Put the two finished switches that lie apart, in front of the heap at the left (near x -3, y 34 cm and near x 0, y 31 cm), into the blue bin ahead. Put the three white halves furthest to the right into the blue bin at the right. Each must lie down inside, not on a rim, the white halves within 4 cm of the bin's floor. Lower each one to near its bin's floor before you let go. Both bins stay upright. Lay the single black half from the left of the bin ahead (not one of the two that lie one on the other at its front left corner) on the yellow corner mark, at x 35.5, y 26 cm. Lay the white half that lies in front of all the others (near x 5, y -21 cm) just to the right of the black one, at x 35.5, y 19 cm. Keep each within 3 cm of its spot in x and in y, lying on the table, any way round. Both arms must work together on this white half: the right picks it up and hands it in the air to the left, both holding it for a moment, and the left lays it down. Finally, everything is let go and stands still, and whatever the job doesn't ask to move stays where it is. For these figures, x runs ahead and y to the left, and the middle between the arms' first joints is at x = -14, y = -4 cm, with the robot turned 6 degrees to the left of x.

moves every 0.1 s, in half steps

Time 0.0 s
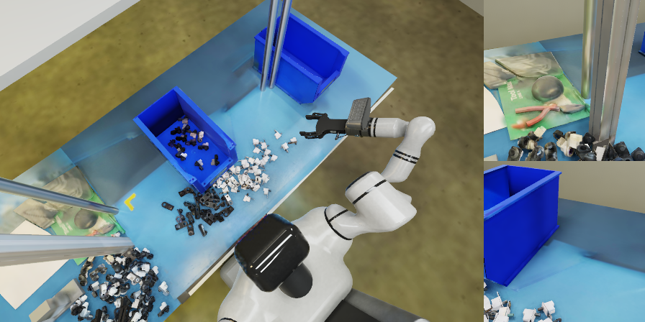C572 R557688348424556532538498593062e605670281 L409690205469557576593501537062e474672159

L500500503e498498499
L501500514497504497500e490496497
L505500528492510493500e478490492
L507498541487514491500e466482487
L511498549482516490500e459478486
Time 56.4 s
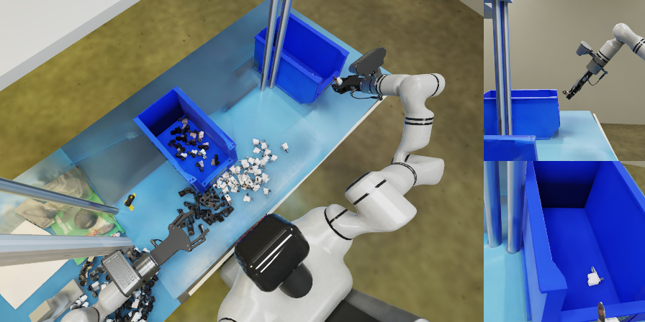C572 R591684390475576560580481557032e617651297 L473667263572514568569500427062e440649161

R495520580506504508490e465512541
R489530586506504508490e457512547
R482544585505504507490e451512548
R475556578e445510548
R467564569500500500490e443506548
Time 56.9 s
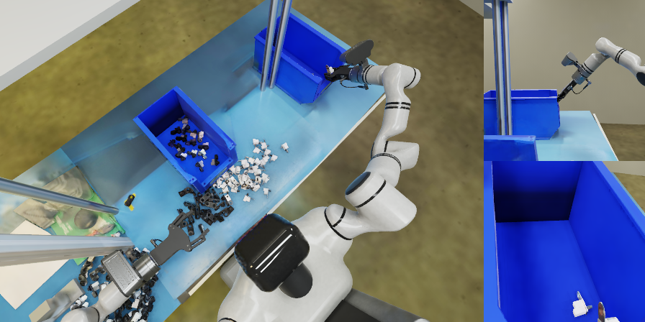C572 R589696412474572564583483553032e604654310 L473667263572514568569500427062e440649161

R459570557497498497490e442502545
R455572543495494496490e445500540
R453568531495494493490e450498534
R455556522495494493490e457498526
R463544513497492495490e467498519
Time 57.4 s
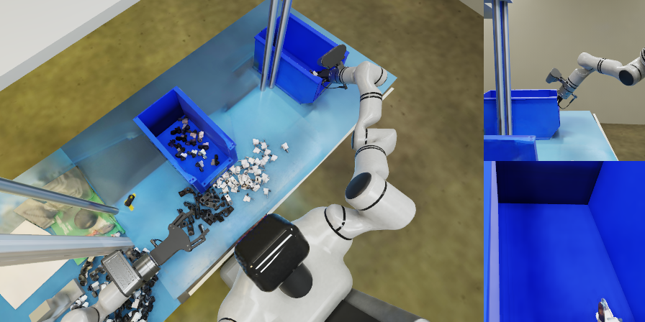C572 R580712420475576560580482557032e593654318 L473667263572514568569500427062e440649161

R476524506e481500510
R489508504e492502503
hold
hold
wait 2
R496510507
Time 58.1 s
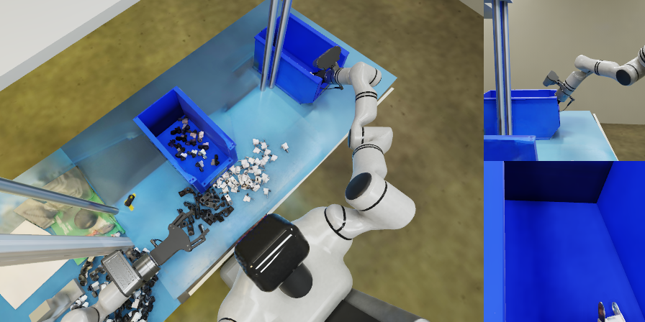C572 R577716421475577559579481558032e590653320 L473667263572514568569500427062e440649161

R494518513
R492518519
R490514523
R492510519
R494498513502500501514
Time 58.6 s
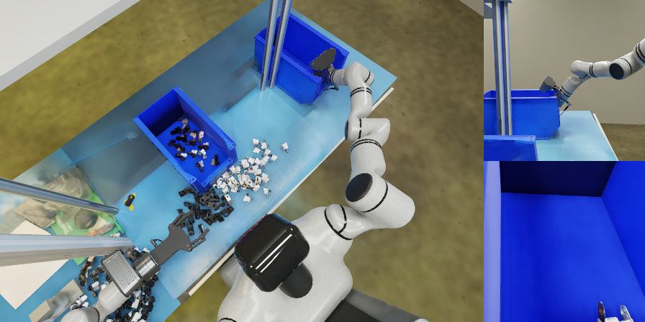C572 R575721424475577559579481559033e586649324 L473667263572514568569500427062e440649161

R499494507502500501512
R502494504501500498510
hold
hold
R500504497
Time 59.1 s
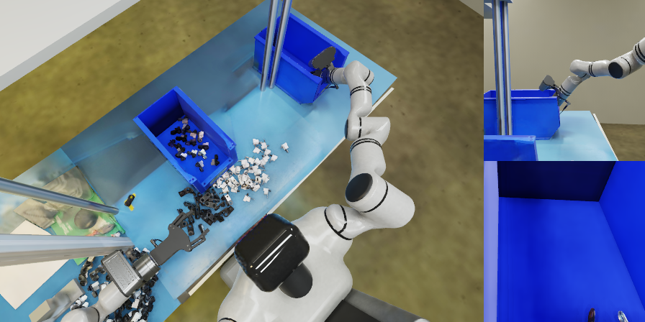C572 R575720426475576559579481558043e587649324 L473667263572514568569500427062e440649161

R500504497
R513472482
R524440466
R542428449
R545426438
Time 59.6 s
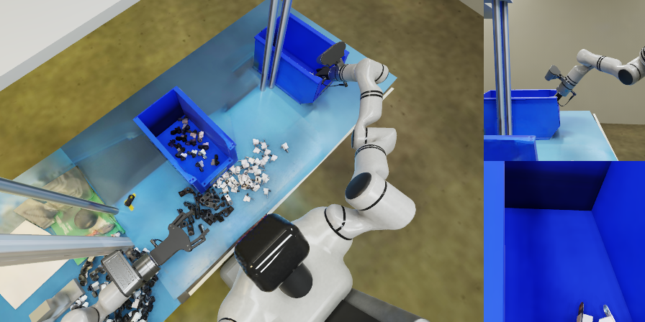C572 R580707419475576560579481559043e594653318 L473667263572514568569500427062e440649161

R547412443
R545410444
R544408446
R543406444
R527406438494502498510
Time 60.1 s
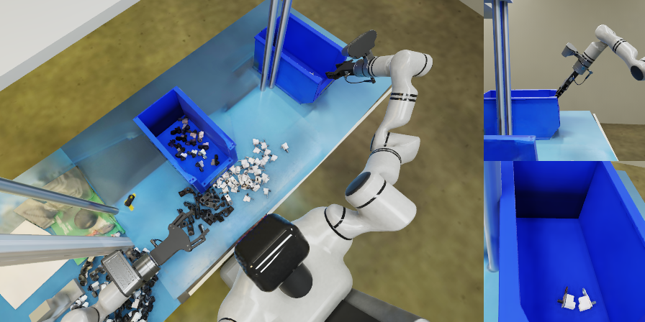C572 R589685406474577559579481559043e604650313 L473667263572514568569500427062e440649161

R509410431488502495510
R480418425478500489507
R464426422469500487500
R452432430471498485500
R457440437475500486500
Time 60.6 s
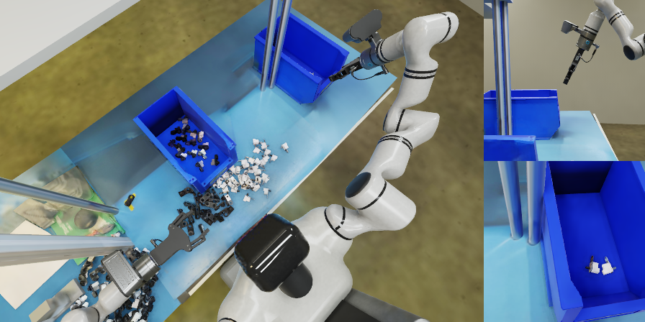C572 R584667387482589541579488560053e605633321 L473667263572514568569500427062e440649161

R473464464487498494500e498446514
R491484492e511474496
R506498500
hold
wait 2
R497508497498500499500e500504500
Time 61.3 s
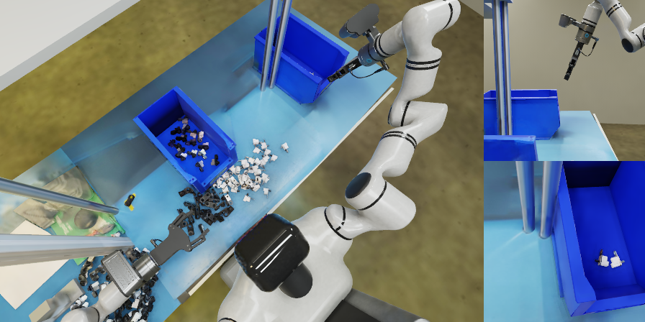C572 R581662382485592536578489561053e605627323 L473667263572514568569500427062e440649161

R489532488493504496500e496514502
R474562475487506494500e492530501
R457588461482506493500e486544501
R445606445480504493500e480554499
R434616427478502492500e477560496
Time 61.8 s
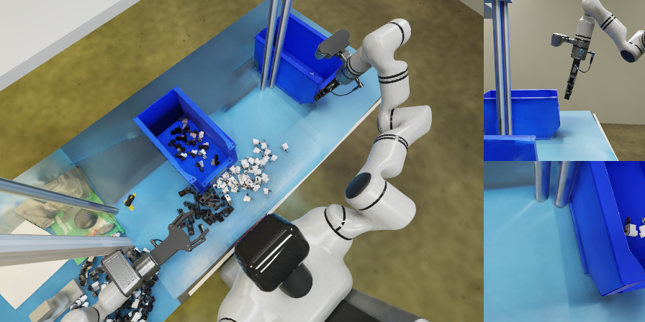C572 R574679374492596525582491557053e602634323 L473667263572514568569500427062e440649161

R427618411477500490500e474560493
R421614395477498493500e471560491
R422604388478496495500e471558488
R431588388480492496500e472552487
R440568398483492498500e475544486
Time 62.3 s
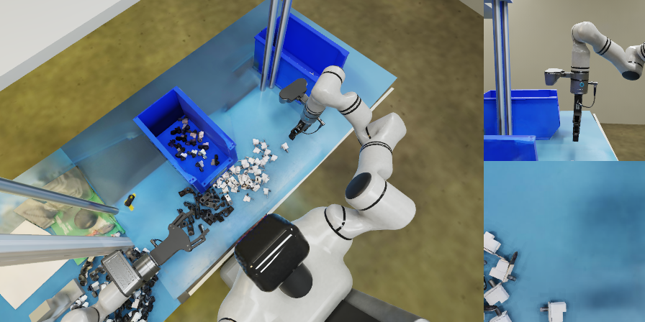C572 R555708346500600505581497559053e595649320 L473667263572514568569500427062e440649161

R455548417487494500500e481532489
R472526450492496501500e488520492
R487510481e494508498
R495502496
hold
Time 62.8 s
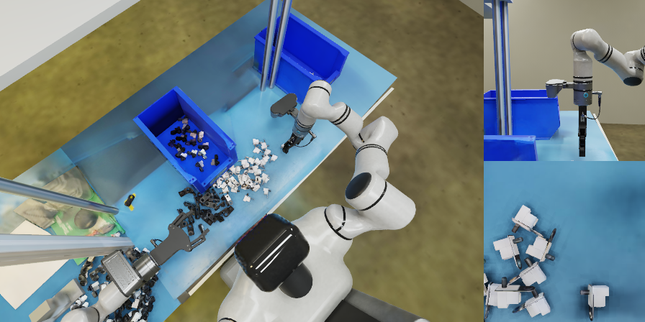C572 R550713337500600500579500561053e593653319 L473667263572514568569500427062e440649161

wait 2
R493508505
R488518511500502500500
R491514508
R491514508e511480509
R490520512502502501500e509478511
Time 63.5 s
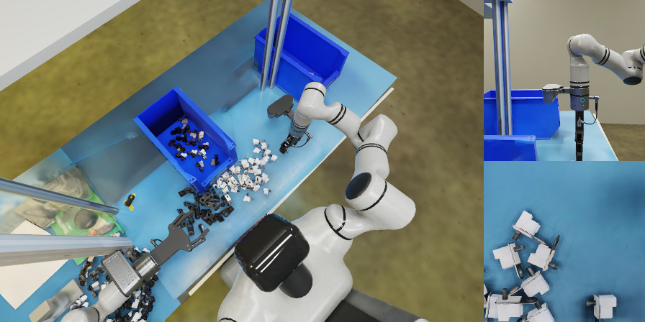C572 R548717338500600499580501560053e592652320 L473667263572514568569500427062e440649161

R490518521
R495512512
R493514508500502500500
R492522509
R489526509
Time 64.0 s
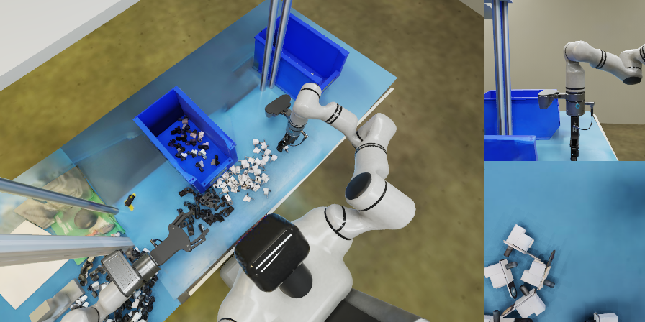C572 R546722341500600500581500559053e592652320 L473667263572514568569500427062e440649161

R492514506
R496516505
R498524506
R499518502
R500506500500502500460
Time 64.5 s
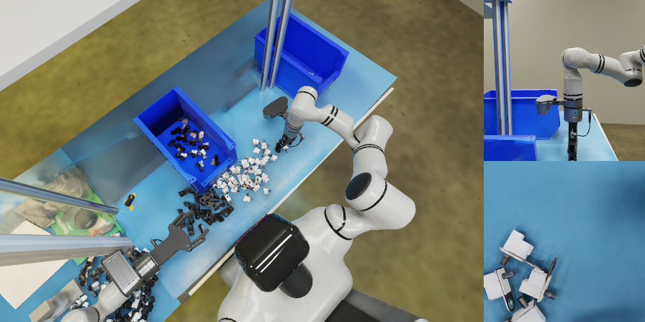C572 R545726342500600500581501559047e591653319 L473667263572514568569500427062e440649161

R500502500501502498460
R502502501501500498460
R500500500500500500469e502492504
R500500500500500500469
R500500500500500500469
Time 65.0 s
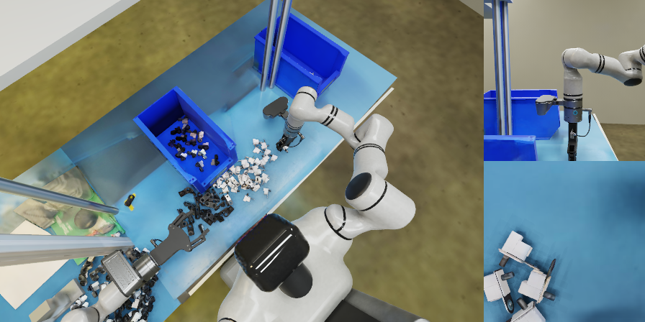C572 R545726342500600500581500558032e592652320 L473667263572514568569500427062e440649161

R505468507
R509436511
R529426540511498502490
R548436560520498504490
R565442569520500504490
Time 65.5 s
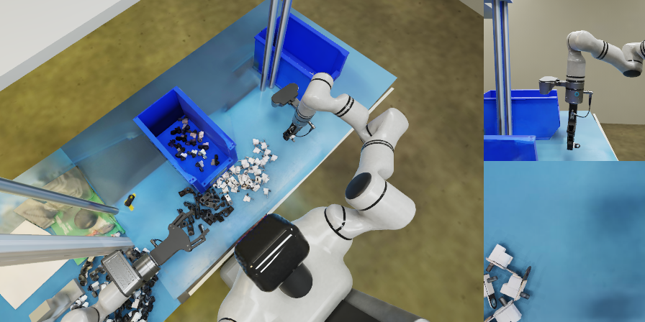C572 R551712351497600508580497560032e597645321 L473667263572514568569500427062e440649161

R563442570520500504490
R563442570520502504490
R562442569520500504490
R562442569520500504490
R560442568519500506490
